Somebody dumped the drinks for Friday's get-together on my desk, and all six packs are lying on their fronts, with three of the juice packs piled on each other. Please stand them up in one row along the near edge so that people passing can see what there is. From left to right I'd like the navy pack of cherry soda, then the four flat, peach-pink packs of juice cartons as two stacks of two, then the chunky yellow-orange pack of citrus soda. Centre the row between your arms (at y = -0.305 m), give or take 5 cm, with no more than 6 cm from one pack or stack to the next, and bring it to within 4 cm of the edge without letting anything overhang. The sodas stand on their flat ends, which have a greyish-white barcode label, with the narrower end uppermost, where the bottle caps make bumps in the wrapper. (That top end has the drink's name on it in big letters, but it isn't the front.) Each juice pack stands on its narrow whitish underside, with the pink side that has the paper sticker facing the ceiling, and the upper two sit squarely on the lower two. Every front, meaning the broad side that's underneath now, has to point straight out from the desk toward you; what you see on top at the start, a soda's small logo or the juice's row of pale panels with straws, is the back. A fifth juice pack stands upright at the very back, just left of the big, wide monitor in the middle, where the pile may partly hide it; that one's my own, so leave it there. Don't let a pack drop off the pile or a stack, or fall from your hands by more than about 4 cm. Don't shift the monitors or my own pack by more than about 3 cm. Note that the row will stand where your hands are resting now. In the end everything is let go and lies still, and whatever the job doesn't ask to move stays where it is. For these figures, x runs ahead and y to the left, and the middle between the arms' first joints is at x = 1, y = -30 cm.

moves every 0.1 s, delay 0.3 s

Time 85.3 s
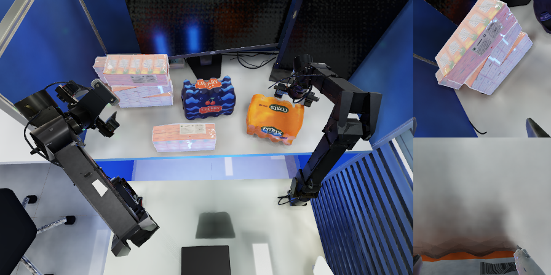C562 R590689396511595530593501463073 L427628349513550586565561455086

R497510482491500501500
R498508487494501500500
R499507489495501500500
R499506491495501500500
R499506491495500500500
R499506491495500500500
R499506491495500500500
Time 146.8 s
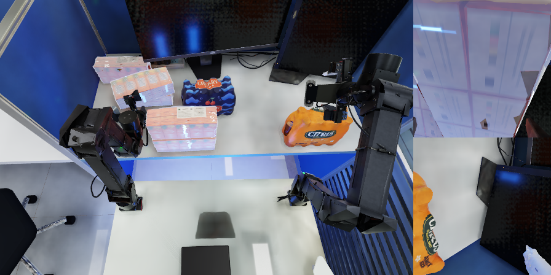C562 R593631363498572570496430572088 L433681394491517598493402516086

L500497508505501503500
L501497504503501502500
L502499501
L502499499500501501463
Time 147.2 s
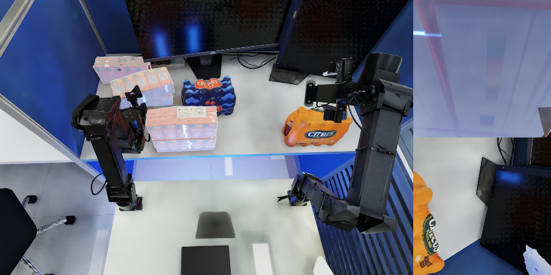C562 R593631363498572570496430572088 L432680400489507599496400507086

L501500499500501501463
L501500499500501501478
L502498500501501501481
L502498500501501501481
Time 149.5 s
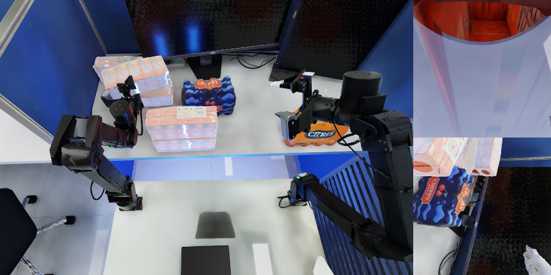C562 R545616341425542551470409530088 L430661398493501600497400501069

R486477439506467510500 L507393460539507494490
R492482440505468508500 L512397456537508494490
R497490453503475506500 L520403452534511495490
R500495469502484504500 L525408450532513494490
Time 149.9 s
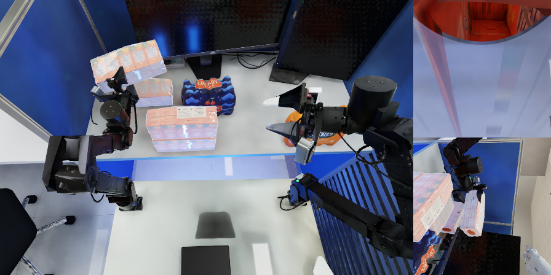C562 R535604319405525519476403506088 L430643392496482598492402482069

R500498486501492502500 L533415448529516494490
R499499496 L537420447526518493490
L538423446524520492490
L536425446522521490490
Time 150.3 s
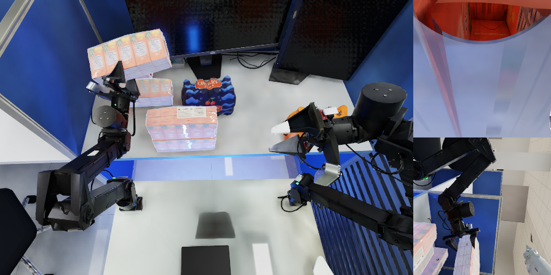C562 R534601303402518491483402496088 L439626382508466594488406467069

R499501502 L533424444520522488490
R499501502 L529421440519523486490
L525420437518524485490
L522421435517525484490
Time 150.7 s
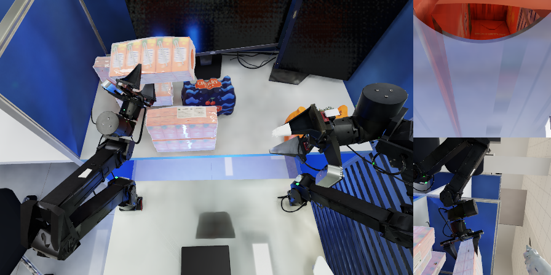C562 R534600302402517489483402496088 L459618370535464586478407470069

L518424434514526484490
L514426434512527484490
L510429433510527485490
L506431432509528485490
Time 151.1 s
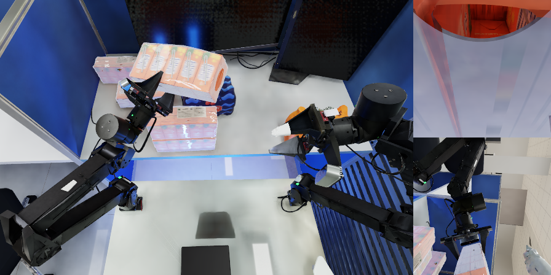C562 R534600302402517489483402496088 L477610353562463570469407479069

L504436433509528487490
L503440436508528489490
L504452442508526493490
L507463448509524496490
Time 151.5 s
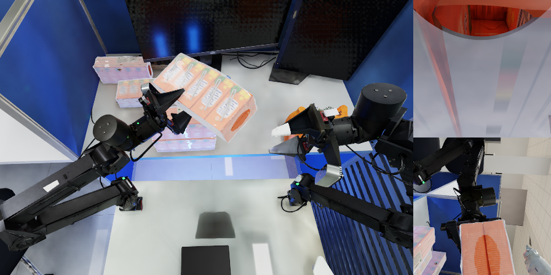C562 R534600302402517489483402496088 L493605332586469541468405496069

L510476462509519499490
L512484473510515500490
L506478486509508495490
L501466495508503490490
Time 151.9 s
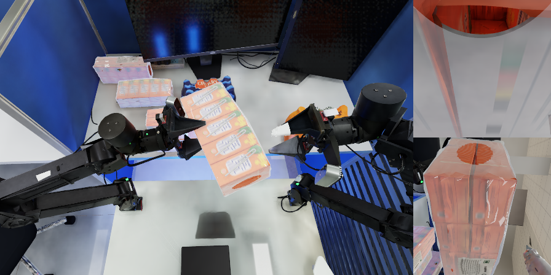C562 R534600302402517489483402496088 L503608310599484503484401505069

L495449500507499483490
L492439500506499479490
L490435500505499477490
L490435500505499477490
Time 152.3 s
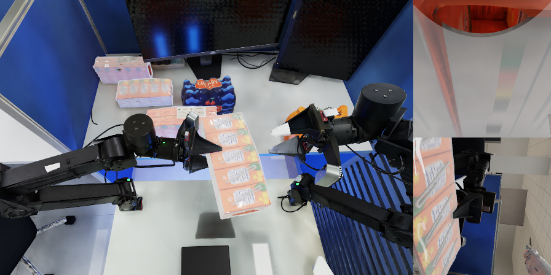C562 R534600302402517489483402496088 L510622304599506489506400503069

L491436500505499477490
L491436500505499477490
L491442500504499478490
L493455500504499482490
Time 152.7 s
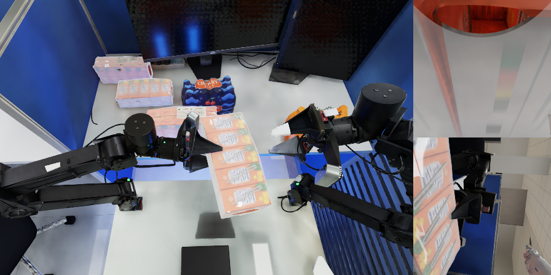C562 R534600302402517489483402496088 L510621305599506489506400502069

L495469500504499487490
L498481500503499491490
L499488501502499494490
L499490502501499495490
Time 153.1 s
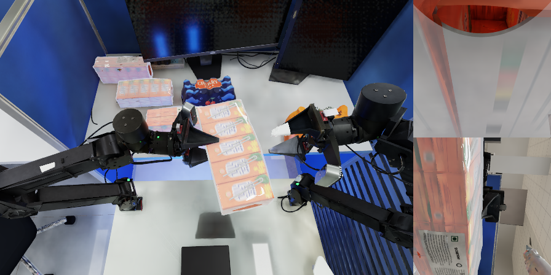C562 R534600302402517489483402496088 L508610305599493490493400500069

L500494502501499497490
L500498502
L501501502
hold
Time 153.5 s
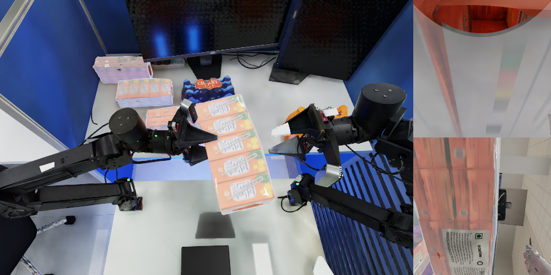C562 R534600302402517489483402496088 L508606304599487489487401498069

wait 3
R497501500 L499499500
R495501500 L499499501501501498490
R487502500 L498498501501502498490
R481502500 L498497500501503497490
R476502503500504501500
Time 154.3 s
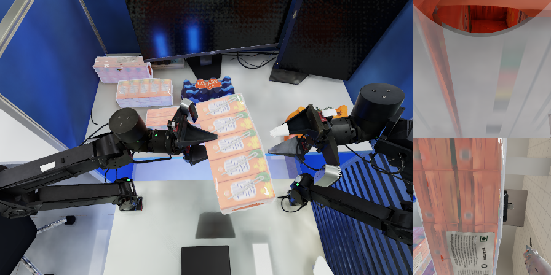C562 R533601302402518489483402496088 L508606304598487489486401498069

R473502503500504501500
R474502502500503501500 L501504500
R475501501 L501505502498499502490
R482499500 L501505502498499502490
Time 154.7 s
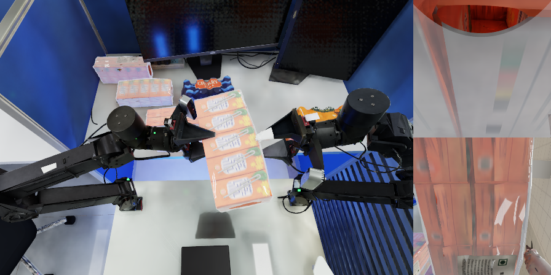C562 R526603301403519488482402495088 L507604305597483486482402495069

R488498500 L501503502
R495497500 L501503502
R499497500 L501502501
R500497499500500501462
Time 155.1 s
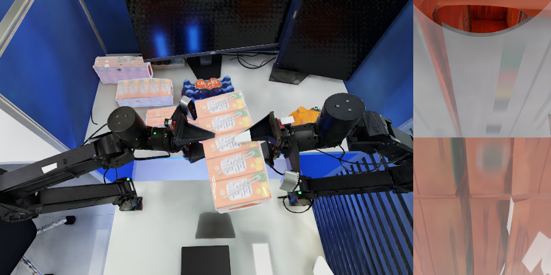C562 R517605301402519490481402496088 L507604305598483486482402496069

R500497499500500501462
R501497500500500501477
R501497500500500501482
R501497499500500501482
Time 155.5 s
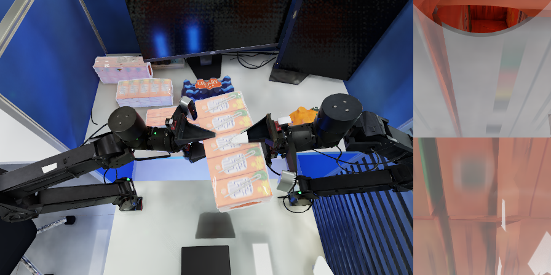C562 R516605301402519490481402496072 L507605305598484487483401497069

R501497499500500501482
R501497500
R501497500
R501497500
R500498500
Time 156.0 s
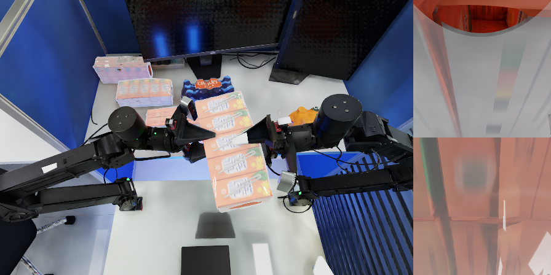C562 R516605301402519490481402496070 L507605305598484487483401497069

R500498500
R500498500
R500498500
R500498500
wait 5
L499500500500500500519
L499500500500500500519
L500502500500500501513
L502508500500500503500
L502508500500500503500
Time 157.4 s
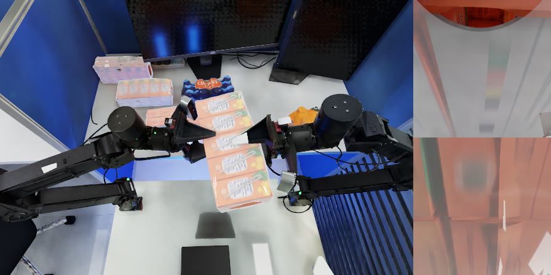C562 R516605301402519490481402496070 L507604305598482487482402497080

L502508500500500503500
L502507500
R500498500 L502508500
R500497500 L502508500
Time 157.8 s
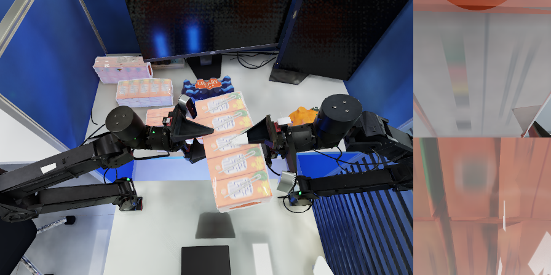C562 R516605301402519490481402496070 L506603305597481487481402497088

R500497500 L501510500
R500497500 L501512500
R500496500 L502513500
R501495500 L502513500
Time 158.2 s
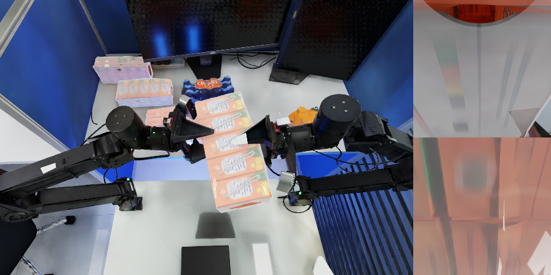C562 R516605301403520490480402496070 L506604305597482487481402496088

R501495500 L503512500499501503500
R501495500 L503511499499501503500
R501495500 L503511499498501504500
R501496500 L503512500498501504500
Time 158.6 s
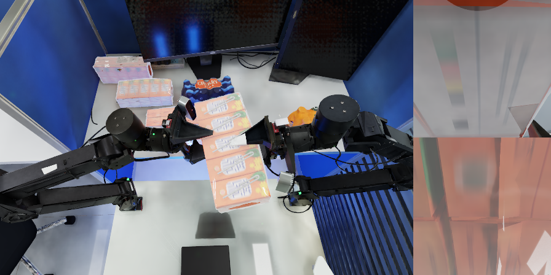C562 R516606301403521490479402496070 L506604305597481487480402496088

R501496499 L503512500498501504500
R500496499 L503511499498501504500
R500496500 L503511499498501504500
R500496500 L502510500498501504500
R500495500 L502509500499500503500
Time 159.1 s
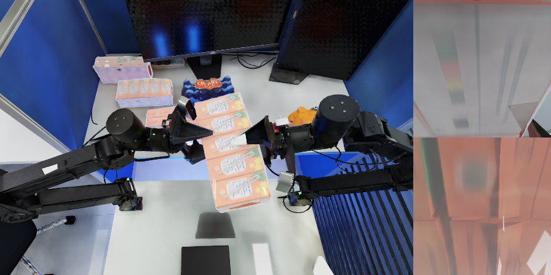C562 R516606301403521490479402496070 L506604305597480487479402495088

R500495500 L502508499499501503500
R500494500 L502507500499500503500
R500494500 L502506500
R500494500 L502505501
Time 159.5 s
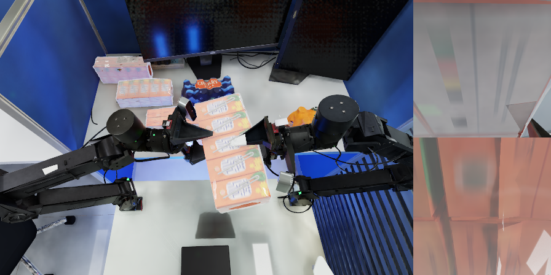C562 R516607301403522490479402496070 L506605305597481487480402496088

R500494500500500503490 L502504501
R499494500 L501504501
R499494500 L501503501
R499494500
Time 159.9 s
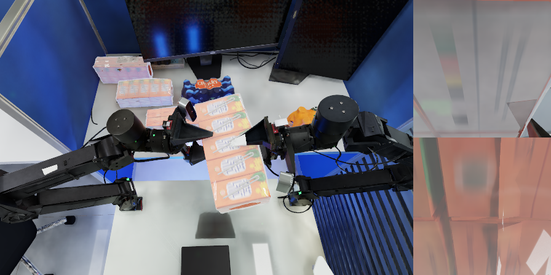C562 R516607301403522490478402496070 L506606305597482487481402496088

R499496500
R500498500
hold
hold
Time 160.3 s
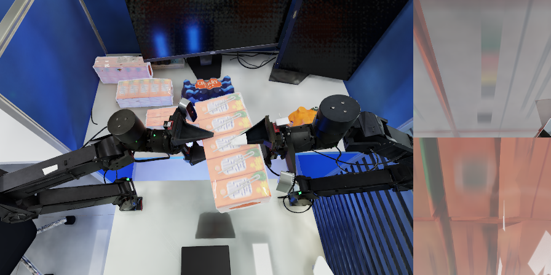C562 R516606301403520490480402496070 L506606305598482487482402496088

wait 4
L495501501
L490501501
L480503502
L472505504
R502505504498502497490 L470511513500497504500
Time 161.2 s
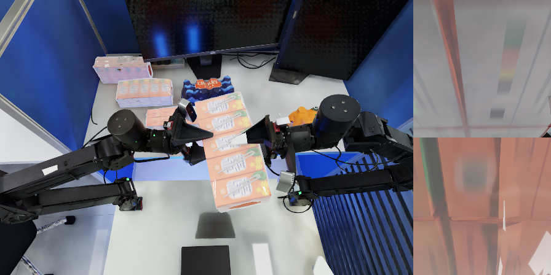C562 R516606301402520490480402497070 L505607305598483487482402496088

R503510507495505494490 L471515520501492507500
R509523516489512486490 L472522534503483512500
R514533524484518480490 L473526546506476516500
R519541531481524476490 L469525551508472520500
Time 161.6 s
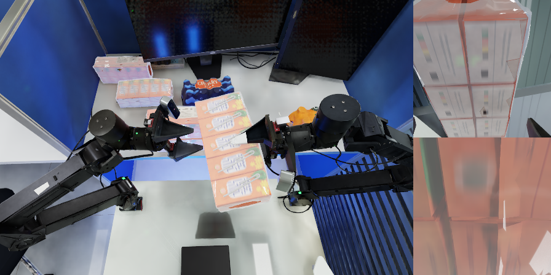C562 R516606301403520491480402498070 L495609310598484493484402493088

R521546533481526475490 L464524551509472521500
R525548530480526474490 L458523548507472521500
R527548525480526474490 L454522545505473521500
R529550520480525473490 L448518538503473522500
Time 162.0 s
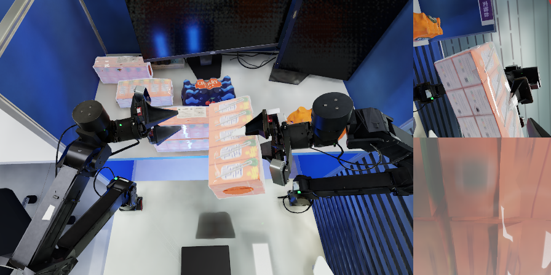C562 R520616310409541506462410523070 L482617328596504528509402485088

R532552518480525472490 L444517533501473522500
R535554515479525470490 L439516525500472523500
R538555511479524469490 L435514519499472525500
R540553506478523468490 L437508508498474525500
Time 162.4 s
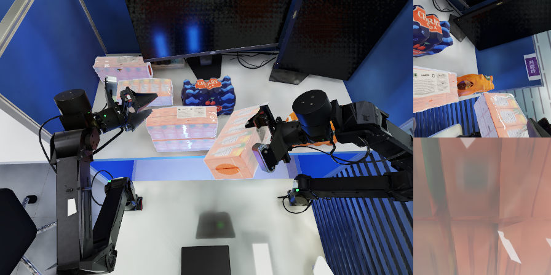C562 R528631320429567520452432556069 L462623346573526563541409491088

R543552502477523466490 L439504501497475525500
R546551498477523464490 L456501496498482519500
R550547496477523463490 L471499495499488514500
R552542496478524462490 L487499496499495507500
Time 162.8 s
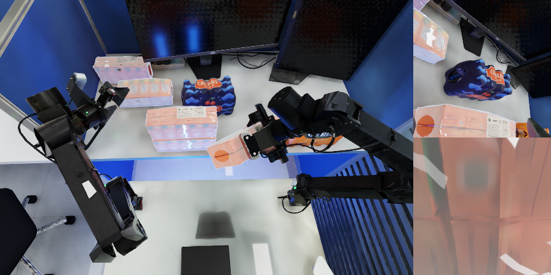C562 R535647327457588519458462582069 L437627352533545583566426514088

R555538495479524461490 L496500498499498503500
R552532496482519466490
R549527496484514470490
R541525498487507477490
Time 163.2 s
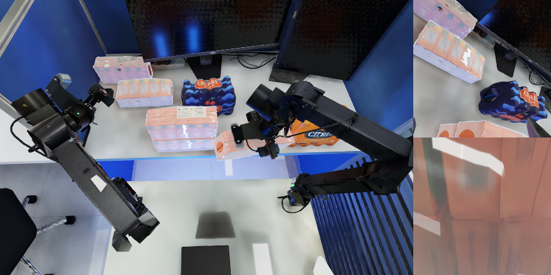C562 R541661334487599509480489597069 L426627350513550585575438525088

R536524499488502481490
R531525503489499485490
R529527505489498486490
R528528504489497486490
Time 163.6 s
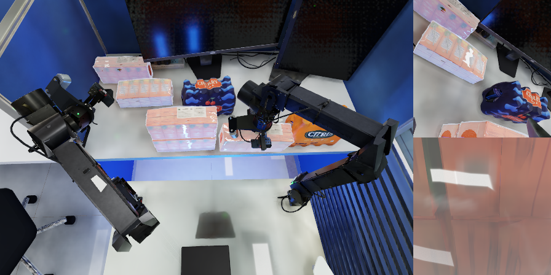C562 R544670344500600505498495600069 L426627350512551585575439526088

R528528501488497486490
R528522491488497486490
R528516483487498486490
R529510473486498486490
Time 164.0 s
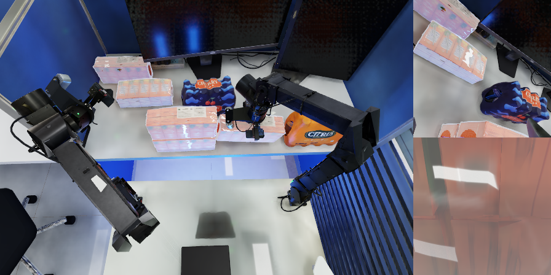C562 R542679358498600509498491600069 L426627350512551585574439526088

R531507467485499485490
R531504465485499485490
R531505464485499485490
R531504464484499485490
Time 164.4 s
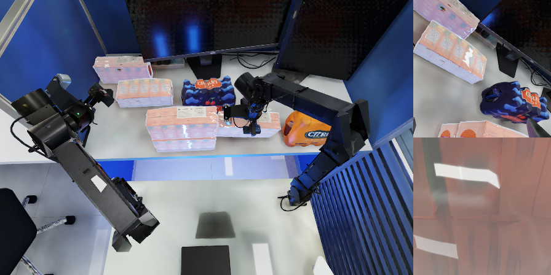C562 R541684365497599512498488599069 L426627350512551585574439526088

R531504464485499485490
R529504466485499486490
R525503470487499488490
R520501474488499491490
R516501477490499493490
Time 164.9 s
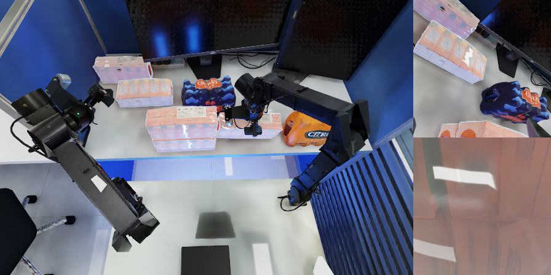C562 R543684363500600509497491600069 L426627350512551585574439526088

R514501480491500494490
R511500484493500495490
R509499487494500496490
R506499491496500497490
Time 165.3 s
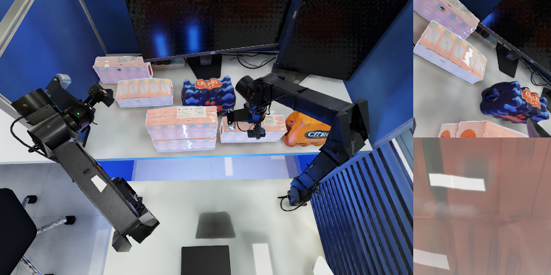C562 R546685359505600504496496600069 L426627350512551585574439526088

R504499495
R502500497
R501500498
hold
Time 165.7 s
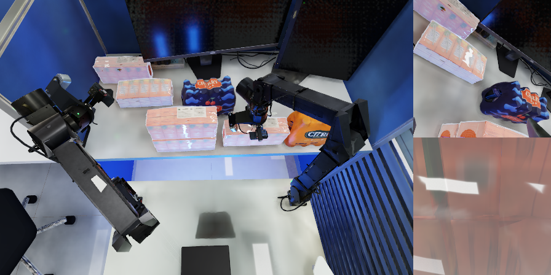C562 R548685357508600500496500600069 L426627350512551585574439526088

hold
R499502499
R498504499499500500490
R496509499498500501490
R495514498496500501490
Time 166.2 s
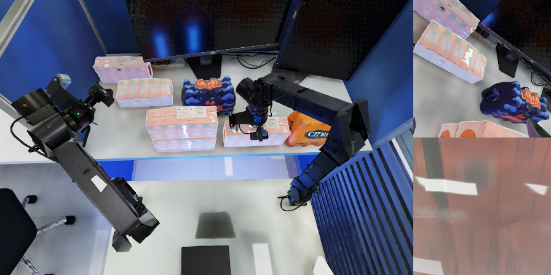C562 R549685356509600499496501600069 L426627350512551585574439526088

R495516497496500501490
R496515497497500501490
R498511498
R498509498
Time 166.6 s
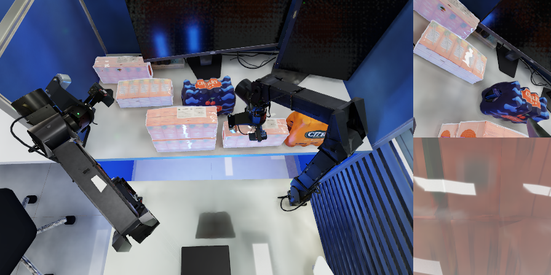C562 R548687356509600498496503600069 L426627350512551585574439526088

R498506498
R499504497
R499503497498500501520
R499503497498500501520
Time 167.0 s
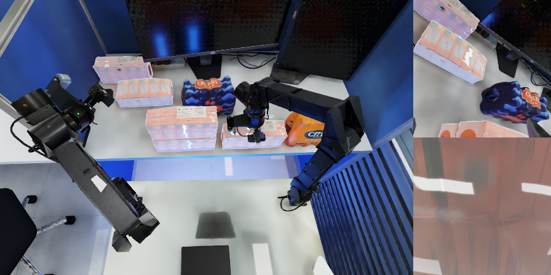C562 R547690356509600497495503600069 L426627350512551585574439526088

R499505497498500501514
R499508496
R500507496
R499505497
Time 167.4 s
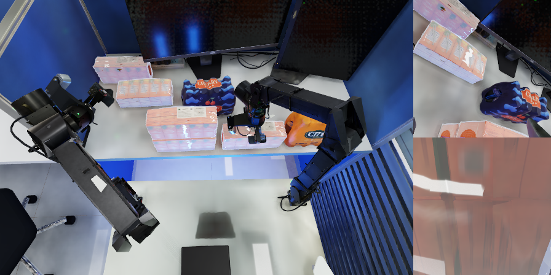C562 R547689356508600498495502600087 L426627350512551585574439526088

R500503498
R500501499
hold
hold
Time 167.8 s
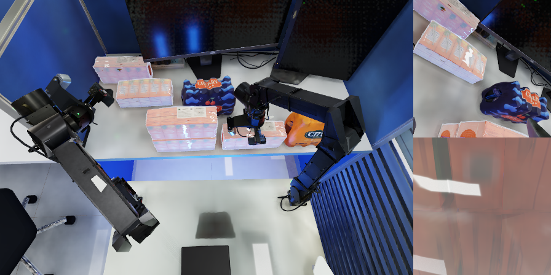C562 R547690356508600496496504600087 L426627350512551585574439526088

hold
R500495500 L498499507497499495500
R500489500 L496498513494498491500
R500476500 L492501530487494483484
R500466499 L492503544482491477484
R505460500501501502500 L494511556477488475492
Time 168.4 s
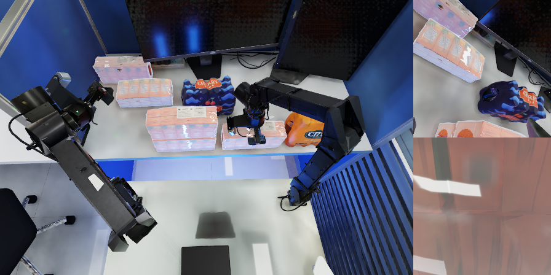C562 R547690356508600496496504600087 L426626352514552584572436527088

R509460500501501504500 L499516561475486475500
R524458505505503513500 L507523560475485479500
R536458509510503520500 L513528558476485482500
R545455509519502523500 L520533553477485486500
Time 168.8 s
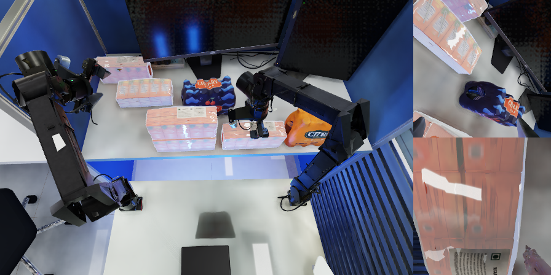C562 R548677357506600497496503600087 L424629370526566571548428550072

R546456507525499523500 L524536550478486489500
R544453503533497517500 L529539544479486493500
R541452499537496510500 L531541540480486495500
R535451493539495500500 L534544534481486497500
